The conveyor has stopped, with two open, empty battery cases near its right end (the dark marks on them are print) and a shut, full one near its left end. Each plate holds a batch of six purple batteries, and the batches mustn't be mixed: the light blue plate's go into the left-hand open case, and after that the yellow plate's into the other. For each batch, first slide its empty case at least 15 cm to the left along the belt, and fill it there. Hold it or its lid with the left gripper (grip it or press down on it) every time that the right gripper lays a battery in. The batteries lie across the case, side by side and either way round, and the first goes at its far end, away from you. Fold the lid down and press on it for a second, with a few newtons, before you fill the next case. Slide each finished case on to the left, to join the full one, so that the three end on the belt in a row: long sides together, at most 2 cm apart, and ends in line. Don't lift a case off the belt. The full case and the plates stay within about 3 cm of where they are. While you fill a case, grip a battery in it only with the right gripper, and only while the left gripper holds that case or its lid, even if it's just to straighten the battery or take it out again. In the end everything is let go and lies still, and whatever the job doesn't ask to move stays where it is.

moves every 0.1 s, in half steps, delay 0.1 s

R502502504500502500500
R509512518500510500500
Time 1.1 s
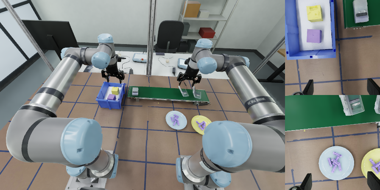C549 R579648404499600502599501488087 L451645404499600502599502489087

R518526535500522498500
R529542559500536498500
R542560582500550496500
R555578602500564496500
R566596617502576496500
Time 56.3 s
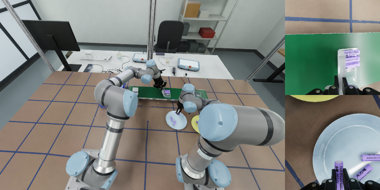C549 R581719391501600499447499416014 L550702446542590498590457494009

R500490502
R500492502
R500494502
hold
hold
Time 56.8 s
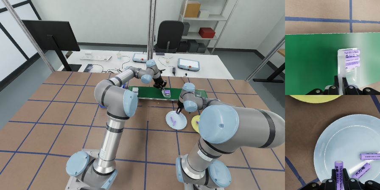C549 R581717391501600499447499415014 L550702446542590498590457494009

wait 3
R497500512500496502490
R488492547502488506490
R472480595503474512490
R455468648503460520490
R439456693505448526490
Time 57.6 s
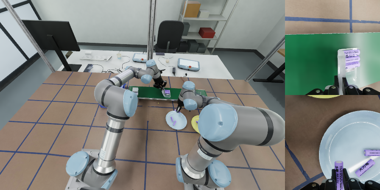C549 R580716396499600500450499413014 L550702446542590498590457494009

R428450722507440532490
R423448732510436534490
R424452722511438531490
R431460691511444529490
R445470647509456522490
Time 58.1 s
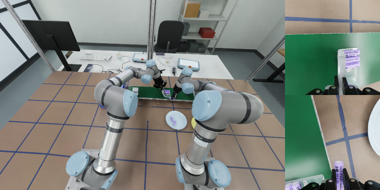C549 R570709427484599501478498402014 L550702446542590498590457494009

R462482596507470516490
R477490555504482510490
R487496527502492506490
R493500512
R494502504
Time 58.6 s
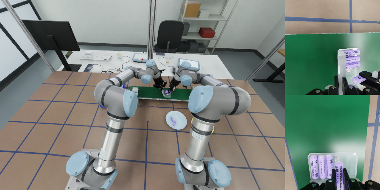C549 R565705442476597502494500400014 L550702446542590498590457494009

R496502502
R496502500
hold
hold
hold
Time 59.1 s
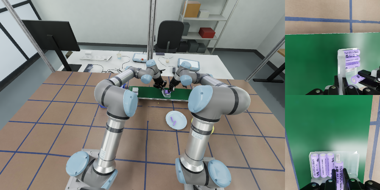C549 R564705443475597502494500400014 L550702446542590498590457494009

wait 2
R502510500
R502516500
R502522500
R502524500
R502524500
R502522500
R502520500
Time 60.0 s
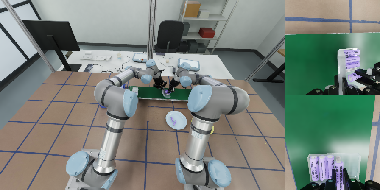C549 R564708443475597502494500400014 L550702446542590498590457494009

R502516500
R502512500
R502508500500500500514
R502504500500500500507
R502502500500500500507
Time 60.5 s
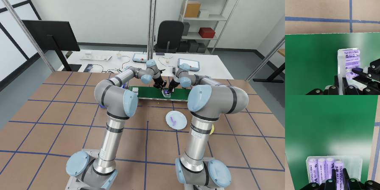C549 R564710443475597502494500400014 L550702446542590498590457494009

R502500500500500500507
R500488500
R500478500
R500468500
R500458502
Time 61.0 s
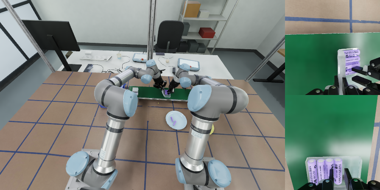C549 R564710442475597501494500400020 L550702446542590498590457494009

R500462502
R500472502
R500480502
R500486502
R500490502
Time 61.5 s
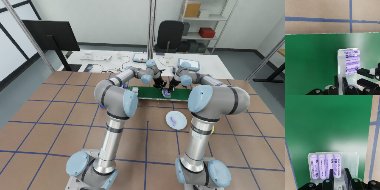C549 R564706442475597501494500400020 L550702446542590498590457494009

R500494500
hold
hold
hold
R500504500
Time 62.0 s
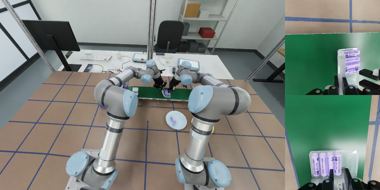C549 R564705443475597502494500400020 L550702446542590498590457494009

R500504500
R500504500
R500504500
R500504498
R500504500
R500504496498502498500
R499504488498508498500
R501506476496516496500
R500508460492526494500
R501506442492538492500
R503510426490550490500
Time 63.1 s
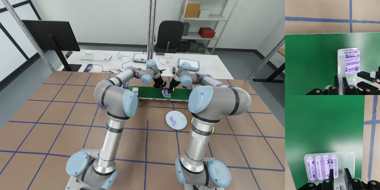C549 R564706441476597501490499401020 L550702446542590498590457494009

R504512410487560489500
R505516396487568489500
R507520384485574487500
R508522373485580487500
R510526365487584485500
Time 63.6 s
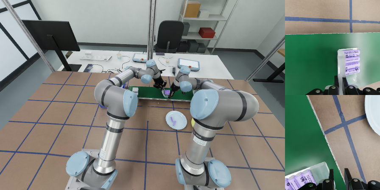C549 R564709428481598501462493408020 L550702446542590498590457494009

R511528359487588485500
R513528357489588482500
R515530357491588484500
R516530361493584484500
R516528367495580484500
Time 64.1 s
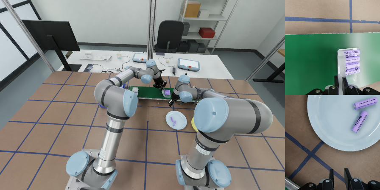C549 R566714405490600500422492438020 L550702446542590498590457494009

R516526375497574486500
R515524387497566486500
R513522403499556488500
R510518421500546490500
R509512443500534494500
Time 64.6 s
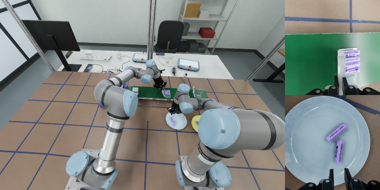C549 R568718387497600500405498470020 L550702446542590498590457494009

R506506464500522496500
R503502480500512498500
R502500490502506498500
R502498496
hold
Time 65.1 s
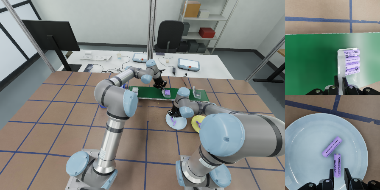C549 R569719382499600500402499482020 L550702446542590498590457494009

hold
hold
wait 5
R500512500498500500500
R498522500
R498534500496500500500
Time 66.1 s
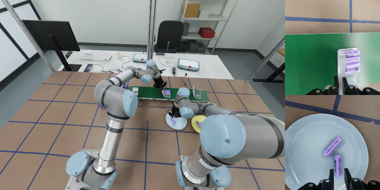C549 R569719381500600501402500482020 L550702446542590498590457494009

R498540500494500500500
R500544498
R500546498
R500544498
R500542498
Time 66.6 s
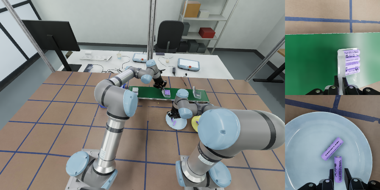C549 R569725382500600499402500482020 L550702446542590498590457494009

R500536498
R500530498
R500524500
R500520500
R500514500500500500479
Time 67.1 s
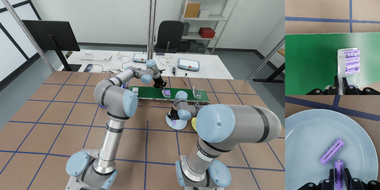C549 R569729381500600499402500482020 L550702446542590498590457494009

R500510498500500500479
R500506498500500500479
hold
R500502498498500500486
R500500498498500500486
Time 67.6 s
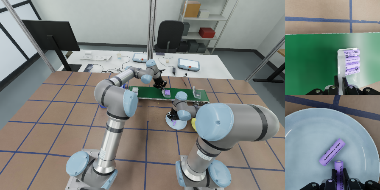C549 R569731382500600499402500482014 L550702446542590498590457494009

R500490500498500500486
R500480500
R500472500
R500462502
R500458502
R500456502
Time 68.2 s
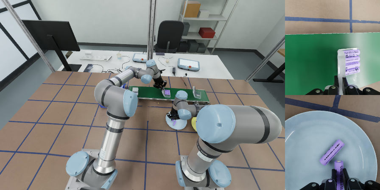C549 R569728381500600497402500482014 L550702446542590498590457494009

R500456504
R500456504
R500466504
R500476504
R500484502
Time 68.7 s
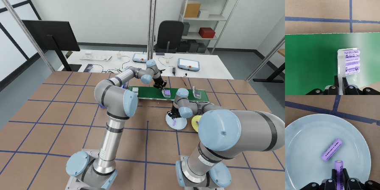C549 R569723381500600497402500482014 L550702446542590498590457494009

R500490502
R500494502
hold
hold
hold
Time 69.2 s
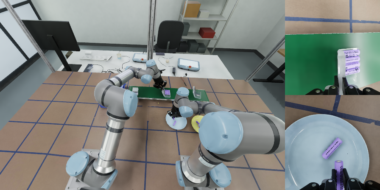C549 R569721381500600498402500482014 L550702446542590498590457494009

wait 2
R498502504500498500490
R497500512500492502490
R495496526500482502490
R492488544500472506490
R489484563502460508490
R486478581502450510490
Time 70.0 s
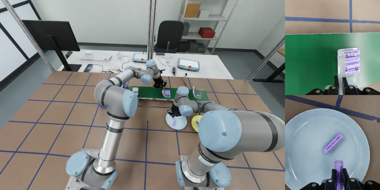C549 R569720384499600498403499476014 L550702446542590498590457494009

R484474595503440514490
R483470609505432514490
R484468619505424516490
R482466627507420516490
R484466631509416518490
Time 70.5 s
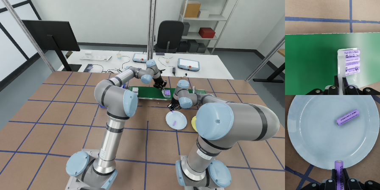C549 R567716399493600499416494447014 L550702446542590498590457494009

R484466633511414518490
R486466631513412517490
R486466629515414517490
R488468623515416515490
R489470615517422515490
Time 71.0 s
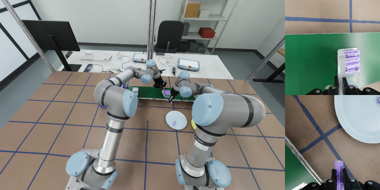C549 R565711419485599500448492415014 L550702446542590498590457494009

R493472604515428513490
R494476592515436511490
R496480580512444509490
R495484564510454508490
R496488546508468506490
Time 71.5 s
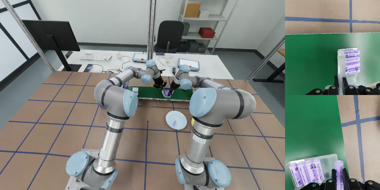C549 R564707433479598501479497402014 L550702446542590498590457494009

R497492528504480506490
R499496516502488504490
R498498508502494502490
hold
hold
